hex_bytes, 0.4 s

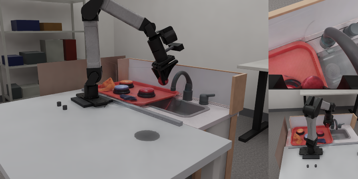R 127 234 1090, 42 89 16, 35 0 -94, 33. Camera 383, 0 24 97, 100 0 0

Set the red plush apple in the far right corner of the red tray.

89F71A9699138BB65BA04
